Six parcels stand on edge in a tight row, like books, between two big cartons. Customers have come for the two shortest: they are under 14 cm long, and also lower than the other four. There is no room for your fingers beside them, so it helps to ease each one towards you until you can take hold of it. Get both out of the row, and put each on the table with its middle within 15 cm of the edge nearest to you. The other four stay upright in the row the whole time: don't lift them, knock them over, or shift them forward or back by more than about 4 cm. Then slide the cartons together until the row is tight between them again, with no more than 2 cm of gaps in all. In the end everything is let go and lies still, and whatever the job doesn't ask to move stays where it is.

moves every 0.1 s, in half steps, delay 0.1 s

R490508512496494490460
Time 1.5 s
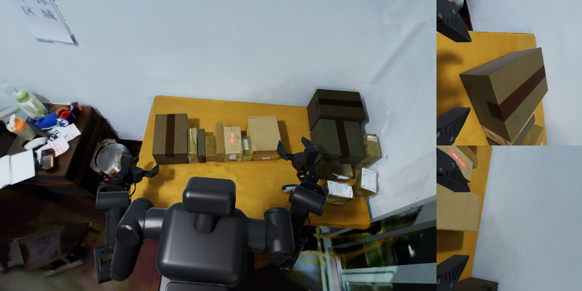C561 R593746396483527595598501518108e575773275 L421787384529561574593499464108e409767258

R477516522491486483460
R466524530488480476460
R463526536485476472460
R460528539485476470460
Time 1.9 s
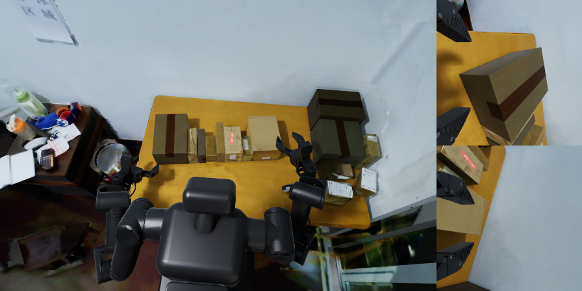C561 R588749401477536591595489528067e584770276 L421787384529561574593499464108e409767258

R462528539487476470460
R459528537485476470460
R464528538485476470466
R462526539487476470479
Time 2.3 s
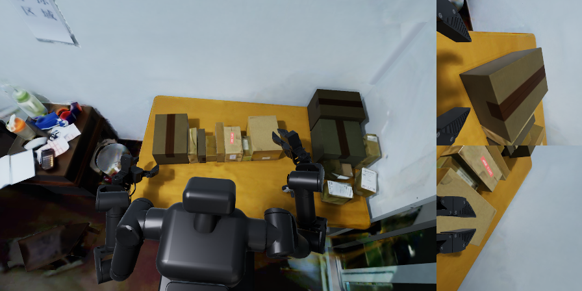C561 R580755409472550582585474546015e599761284 L421787384529561574593499464108e409767258

R464528538485476470493
R461526537485476470500
R466522540487478470500
R464524538487476470500
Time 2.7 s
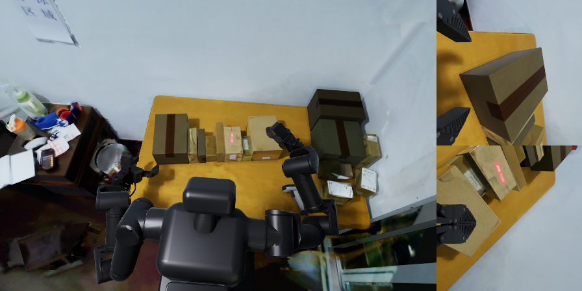C561 R572761416471564571569463562000e609749296 L421787384529561574593499464108e409767258

R466522540487476470500
R466522540487476470500
R466522540487476470500
R466522540487478470500
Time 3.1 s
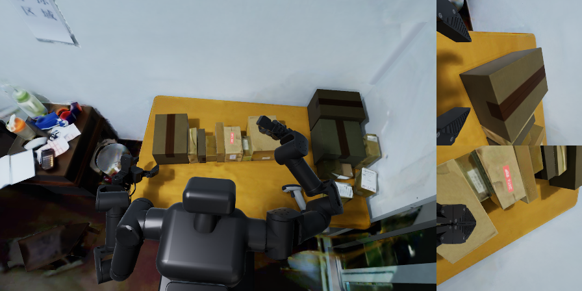C561 R564767424475578557545457578000e610737313 L421787384529561574593499464108e409767258

R466522540487478470500
R462522541487476472500
R466520542487478472500
R482510525493488483500
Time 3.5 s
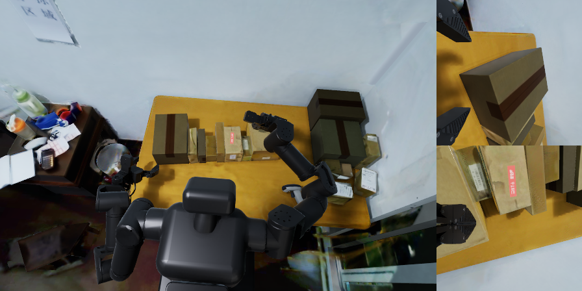C561 R557772431483587547525458587000e605731325 L421787384529561574593499464108e409767258

R481508521494488485500
R483516523491486481500
R477514524493486481500
R490508516496494488500
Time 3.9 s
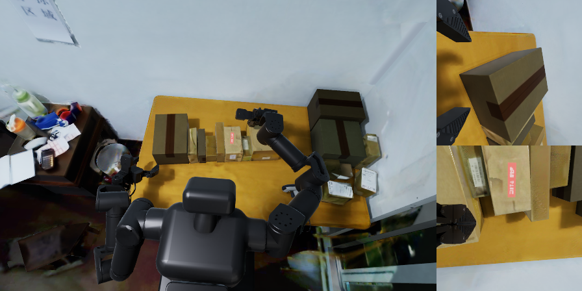C561 R553775436489591540511461591000e598726333 L421787384529561574593499464108e409767258

R492506511497494492500
R492508511494492491500
R490508512494494491500
R492506511497494492500
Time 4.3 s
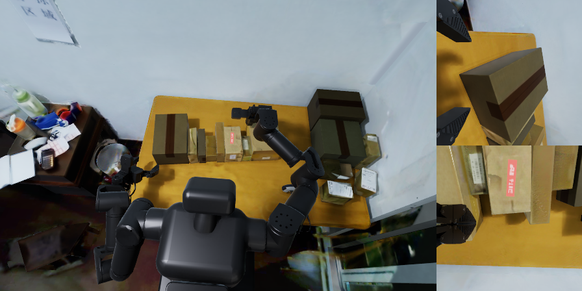C561 R550776438494593537503463593000e594724337 L421787384529561574593499464108e409767258

R492506511497494492500
R494506511497496492500
R491506509497494492500
R497504505497496494500
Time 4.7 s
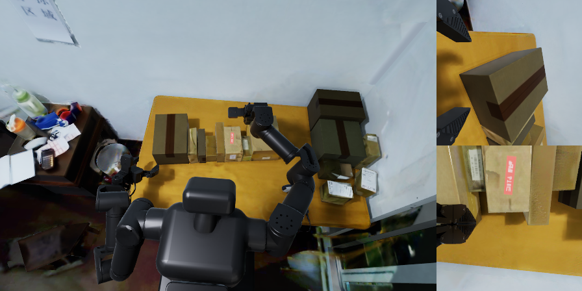C561 R548778440497594535497465594000e590723340 L421787384529561574593499464108e409767258

hold
hold
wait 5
R498524500
R498546498500502500500
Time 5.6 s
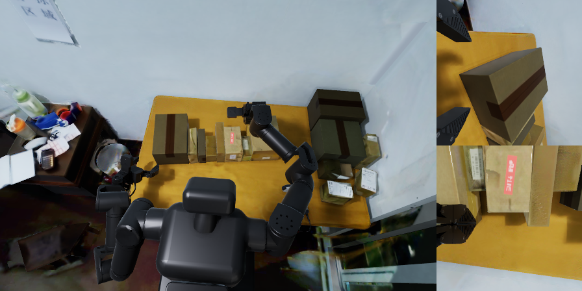C561 R548779441498594534496466594000e588723341 L421787384529561574593499464108e409767258

R499568494
R499576496
R501558496
R499558494
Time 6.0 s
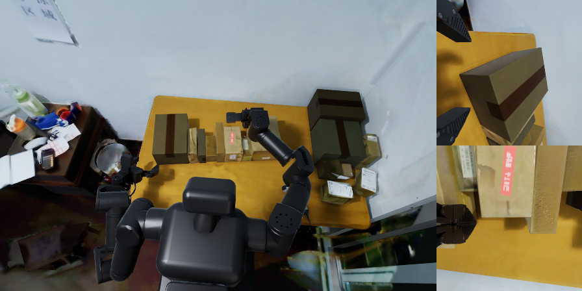C561 R548790441499594534497466594000e587728340 L421787384529561574593499464108e409767258

R500566498
R499556494
R502542488
R499536484
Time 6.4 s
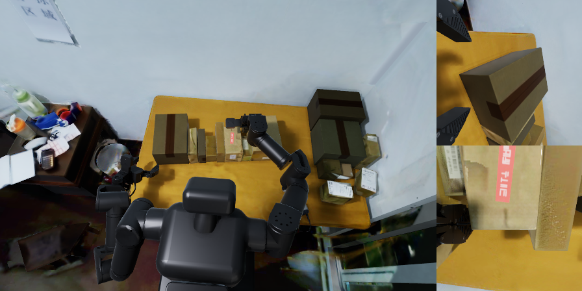C561 R548801440499594534497466594000e585732338 L421787384529561574593499464108e409767258

R500526464
R503510453498500500500
R502504439492500499500
R503504429486500500500
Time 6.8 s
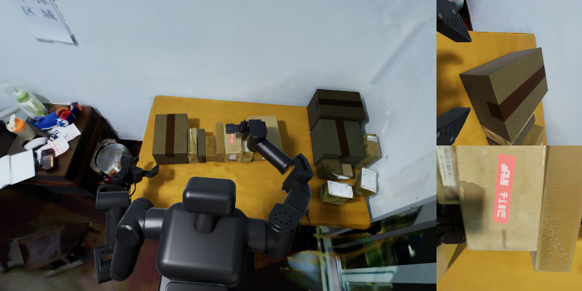C561 R548804433499595532496468595000e589735335 L421787384529561574593499464108e409767258

R501504445490500500500
R503504445490500500500
R501506431486500500500
R503506441488500500500
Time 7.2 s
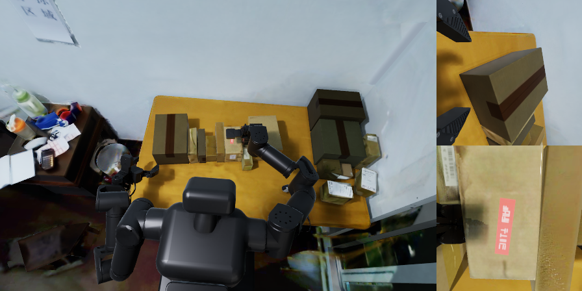C561 R548805420499597524497476597000e594735332 L421787384529561574593499464108e409767258

R502506439488498500500
R503506431486500500500
R502506439488500500500
R502504439488500500500
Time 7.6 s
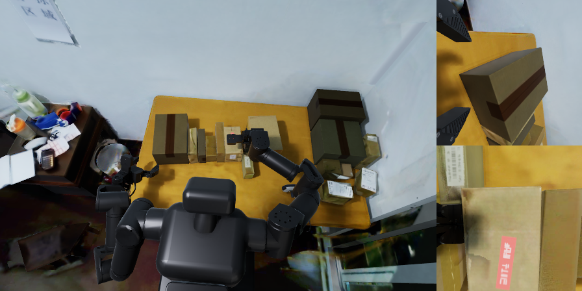C561 R549806407499599515496485599000e598735328 L421787384529561574593499464108e409767258

R503504431488500500500
R502504439490500500500
R502506437488500500500
R503504431486500498500
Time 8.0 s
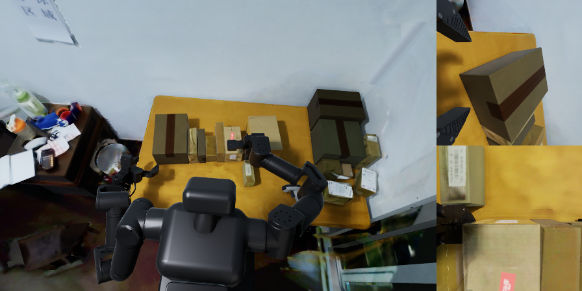C561 R549806395499600506496494600000e602735325 L421787384529561574593499464108e409767258

R502504439488500498500
R502502439488498500500e521482491
R503502431486500500500e525478490
R505498444490500500500
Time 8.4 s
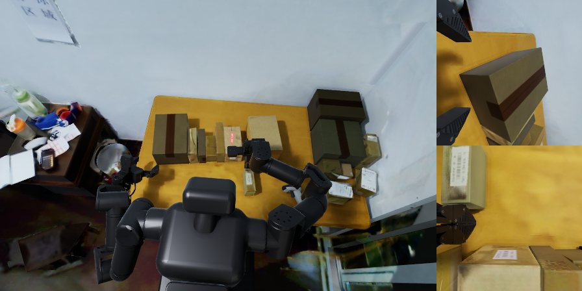C561 R550807380500600495497505600000e605733322 L421787384529561574593499464108e409767258

R503498441490500500500
R505500430488500500500
R502502437488498500500
R502498449490500500500e512478500
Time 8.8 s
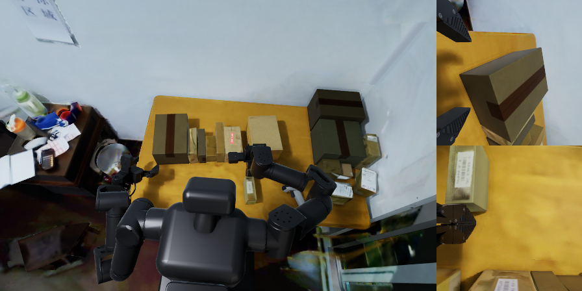C561 R550806369500599488496512599000e608731320 L421787384529561574593499464108e409767258

R501492453490500500500e513472504
R503464481
R503446504
R501418522
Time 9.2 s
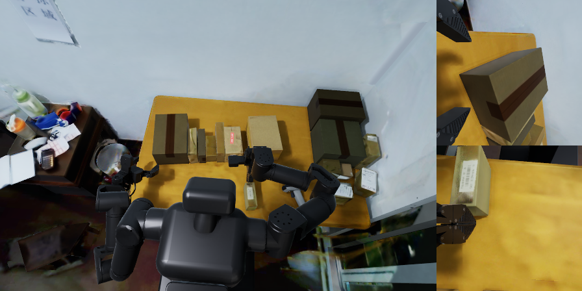C561 R551803362501598482496518598000e610726321 L421787384529561574593499464108e409767258

R500398528e502432528
R498388537e501420530
R502386540
R502432524
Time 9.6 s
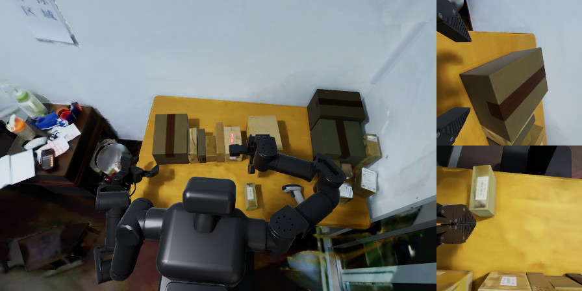C561 R550783366500598481496519598000e611715325 L421787384529561574593499464108e409767258

R500478512
hold
hold
R509492503503502504500 L518480513497508507460
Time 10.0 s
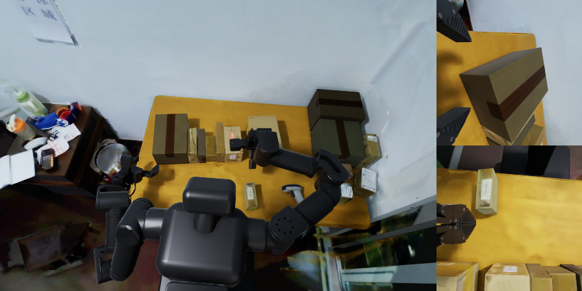C561 R551777369501599483496517598000e611711326 L421787384529561574593499464108e408767259

R518484509505502505500 L536460525494514515460
R516486510 L532458525500512512460
R513490506503500504500e516474485 L534460525500514510460
R513490506503500506500e518470483 L539458526496516515460
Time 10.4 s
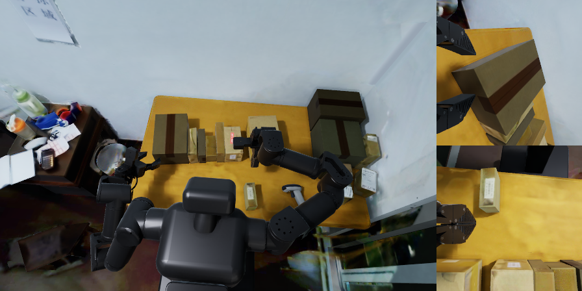C561 R553775370498599485496515599000e613710324 L426782388530566569590504457067e400767270

R520484513507502505500 L544440535499518518460
R513492506 L530462522500512510460
R511494504503500504540 L530460526500512510465
R511492504503500504540e512480486 L539460526496516515478
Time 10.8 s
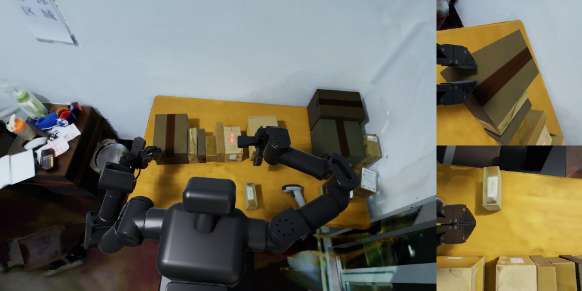C561 R556773371494599487495512599007e616706320 L436774392533570563583511445008e389760290

R515490508503502504540e514476484 L529442540495514521492e396360624
R513490508502500502540 L519454527497508517500e418378594
R513494508505500503540 L530450534495512521500e441376613
R513494508505502505540 L539454544494516523500e468380631
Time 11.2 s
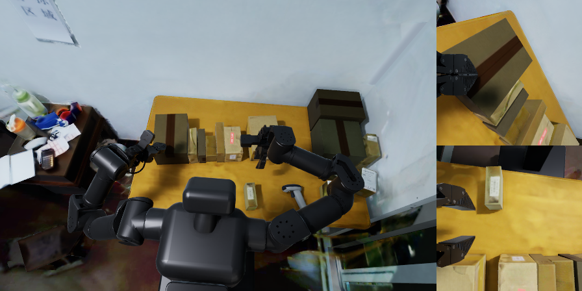C561 R558772372492599489495511599056e618704318 L441769396531574560578517439000e379747304

R515494508503502504540 L538462547495516521500e494404612
R513494508503500504532 L543486542497516519500
R513494508503502504520 L551504540495518519500
R515494508505502503508e511488482 L557508538495518517500e533446582
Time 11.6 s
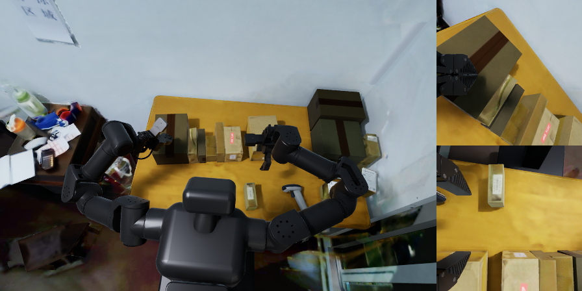C561 R560770374489599491495508600103e620704314 L450764405526581553567525430000e378730325

R513496506505502505500e511488482 L551512540495516517500
R515494506 L553520540495518517500
R515496508503500504500 L557522540495518519500
R509498505 L534512523496510513500
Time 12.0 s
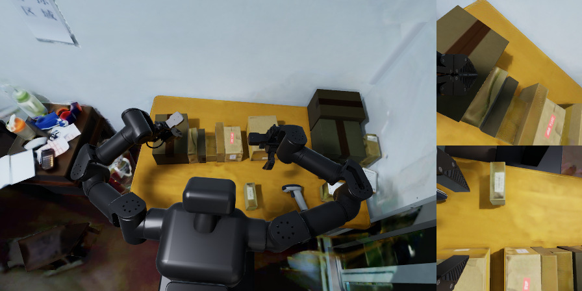C561 R563770375486599494495506600108e622702311 L463768414521586546552530420000e388721342

R509498505 L534512523496510511500
R509498505503502504500 L542518536496514515500e546450545
R513498506 L558522535495518517500e561440553
R509498505 L524512526498510512500
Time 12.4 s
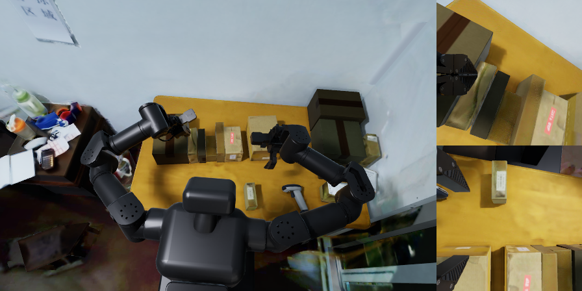C561 R565769376484599495496504600108e623702309 L472772420518589541541531414000e398714351

R507498505502500502500 L526512526498510512500
R509498505503500504500 L540520536495514517500
R513498504503502504500 L559522539495518519500
R509500503 L527512528498508512500
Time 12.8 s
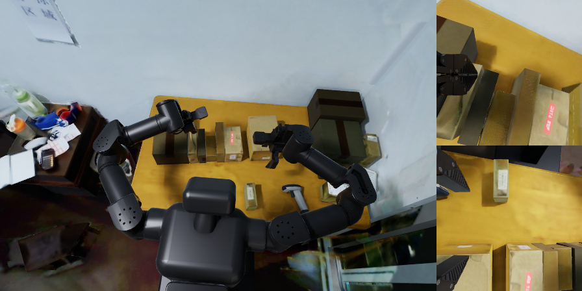C561 R566769377483598496496503600108e624702307 L480775425514592537531532410000e408707357

R507500503502500502500 L524512526498508512500e551462518
R507498505503500504500 L538518536496514515500e576458522
R509498507 L549518539497516517500
R507500505 L521514531498508512500
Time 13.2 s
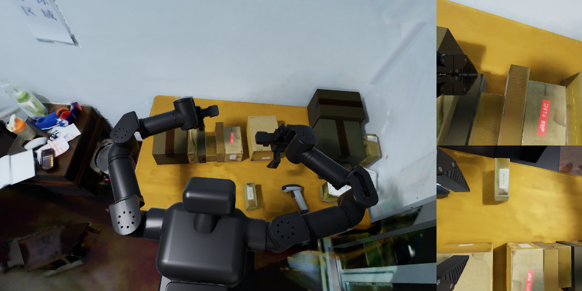C561 R567769377481598497495502600108e625702306 L489778431508594534519532407000e422700362

R507500503502502502500 L516510526498506511500
R506500501 L520510525498506511500
R504500501 L524508521499508508500
R502500502 L515508518499506506500
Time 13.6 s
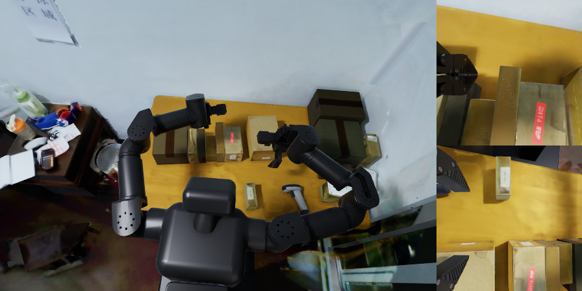C561 R569769378481598499496501600108e625702304 L494781435503595531511531405000e434698363

L509506517499504506500
R502500502500500502500 L510504513501502506500
L508502511501502504500
R504500501 L509504509499504504500
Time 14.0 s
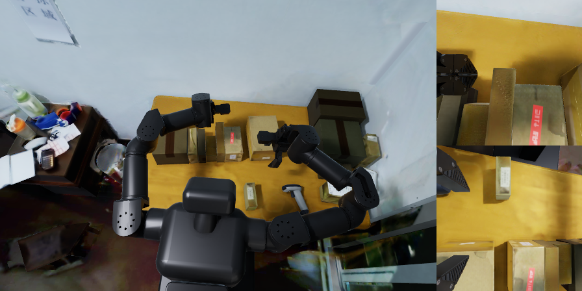C561 R569769378480598498496501600108e625702304 L497782438501595531507531405000e441699363

L508504509
R502500502 L508504509498502502500e518514499
L505504507e512516500
L506506499
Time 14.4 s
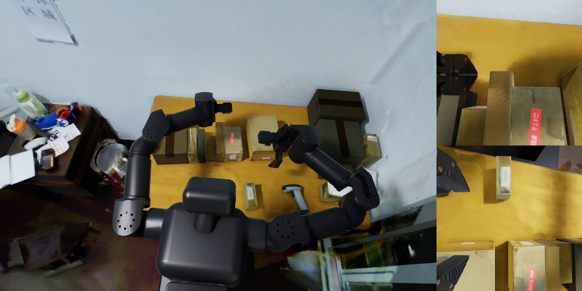C561 R569769378480598499496501600108e625702304 L498782440499595530504530405000e445700363

L504502497
hold
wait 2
L498526498
L493550497
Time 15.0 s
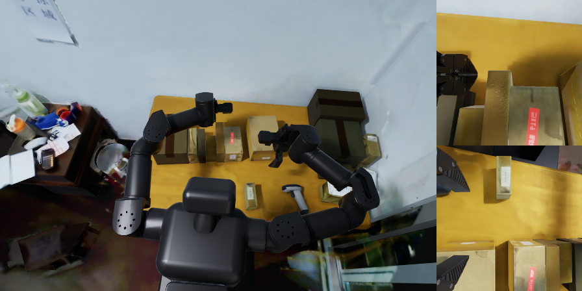C561 R569769378480598499496501600108e625702304 L499783440499595530504530405000e445701363

L493568495
L496572499
L498556498
L500546490
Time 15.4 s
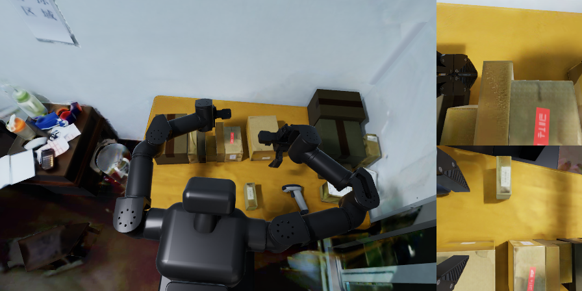C561 R569769378480598499496501600108e625702304 L498796439499596529504529405000e445708363

L500542488e497538496
L501530469e484530499
L506516448
L509502440492502499500
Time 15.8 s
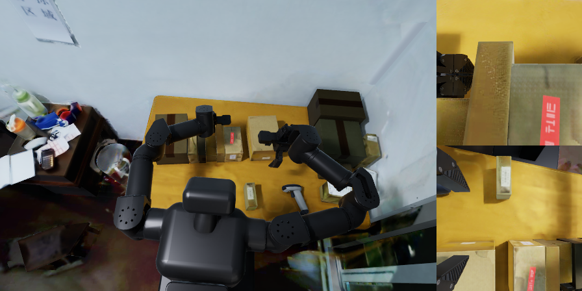C561 R569769378480598499496501600108e625702304 L497803435499595530505530405000e444714363

L509502428486502500500
L504500447490500500500
L504496449490500500500
L504498437488500500500
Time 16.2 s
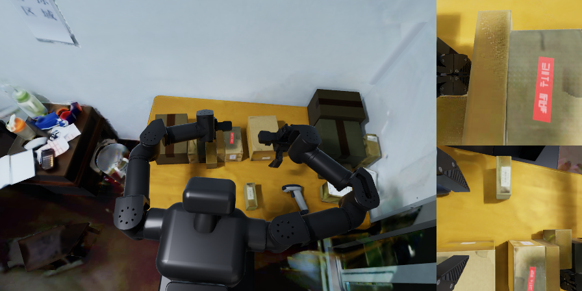C561 R569769378480598499496501600108e625702304 L498804423499598522504522403000e440713363

L507498440488502498500e482510499
L505500441488502498500e482512499
L503506429486500498500
L506504436488500500500
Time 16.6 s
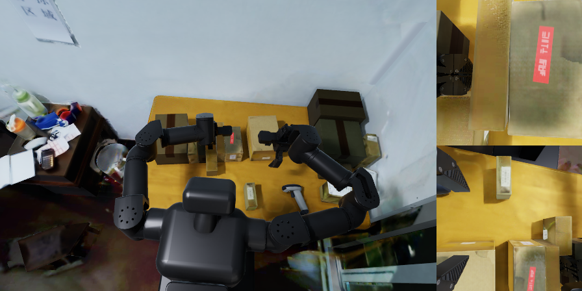C561 R569769378480598499496501600108e625702304 L499804410499599513504513401000e436714363

L504502439488500500500
L505502432486500498500
L504502439488502498500
L504502439488502498500
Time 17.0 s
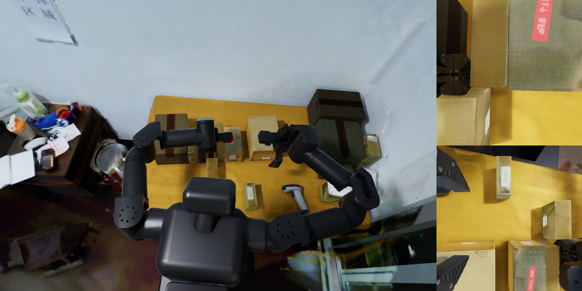C561 R569769378480598499496501600108e625702304 L500804395500600502504502400000e434716363

L503500431488500500500
L502500439488500500500e496500501
L506500438488500498500e496498501
L501498441490500500500
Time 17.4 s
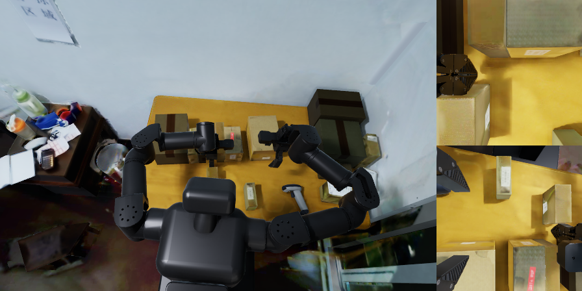C561 R569769378480598499496501600108e625702304 L500805383500600494504494400000e433718362

L503498443490500500500
L504500439488500498500
L504496437486500498500
L501478465492500499500
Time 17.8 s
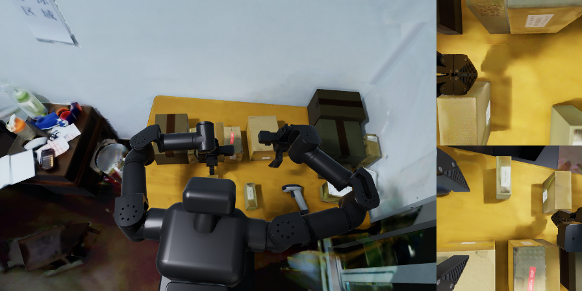C561 R569769378480598499496501600108e625702304 L501804370501599485504485401000e432718362

L498460498
L498428523
L497406531
L498390539
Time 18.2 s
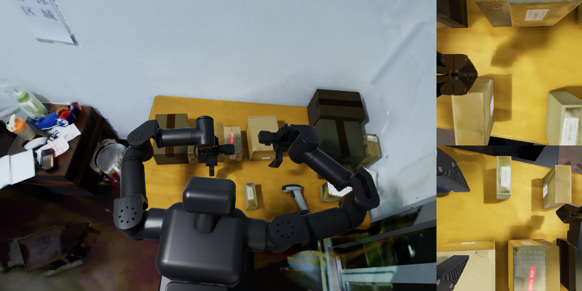C561 R569769378480598499496501600108e625702304 L501794368501598482504482402000e432710363

L498388539e505388495
L500434528e505424495
L497478519
L494502501
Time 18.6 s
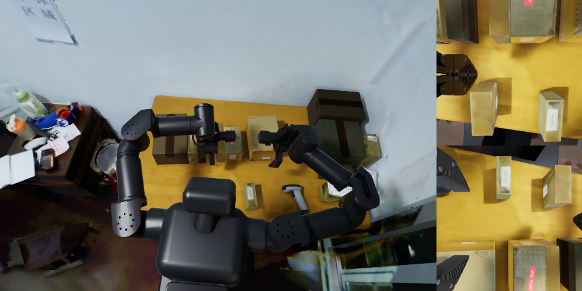C561 R569769378480598499496501600108e625702304 L501777374502599483504483402000e432694363

hold
hold
L474496512502500500540
L445494523506502497540
L447496523506500499540
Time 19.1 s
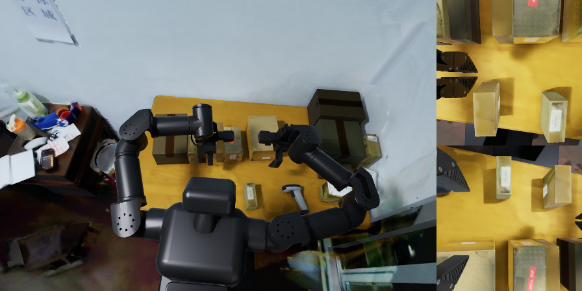C561 R569769378480598499496501600108e625702304 L497777375502599484504484401016e429693362

L448496518506500499540e453466483
L443494521508502497540e442462479
L426492534510498498540
L452496518506500499540
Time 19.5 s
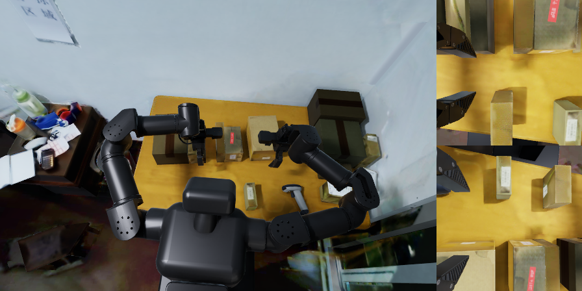C561 R569769378480598499496501600108e625702304 L486776380504599489503489401069e417688359

L452496516506500497532
L443494521506502497520
L429492527508500497509e440482467
L454494515
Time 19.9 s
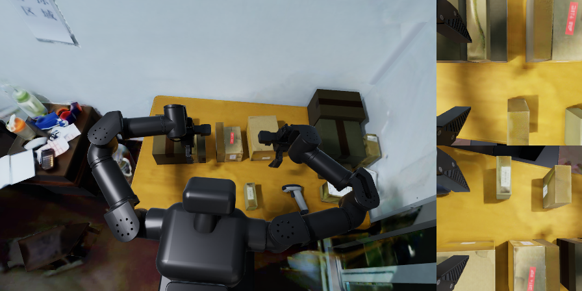C561 R569769378480598499496501600108e625702304 L475775385506600493503493400107e406686354

L450494518506500499500
L443496521506500499500
L429494525508498497500
L454496515
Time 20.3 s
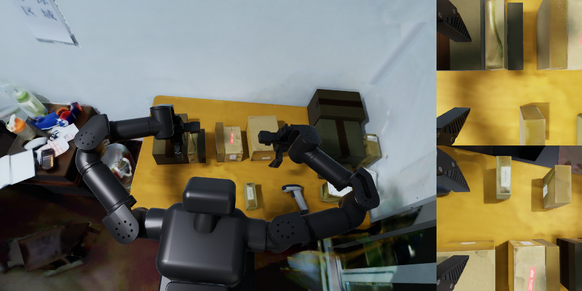C561 R569769378480598499496501600108e625702304 L463774389508600498503498400108e397684348

L452498516504500497500
L443498523506502497500
L429500527508498497500
L454500515e465520473
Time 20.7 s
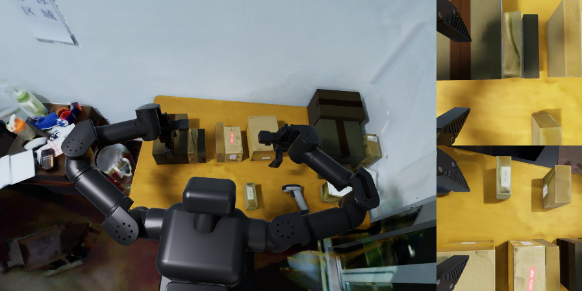C561 R569769378480598499496501600108e625702304 L452773394510599503502502400108e388685341

L454506515504500497500e467526473
L447512521506500497500
L433516523508498497500
L454508515
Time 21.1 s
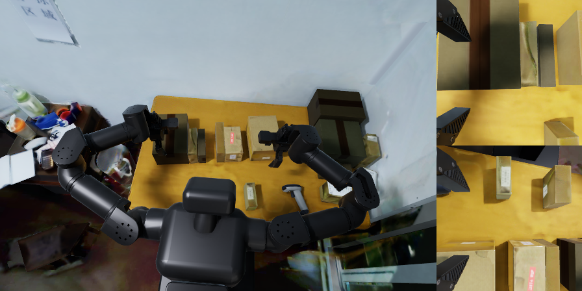C561 R569769378480598499496501600108e625702304 L441774399512599507502507400108e381690335

L452508516504498497500
L443512523508500497500
L429518525508498497500
L454512515
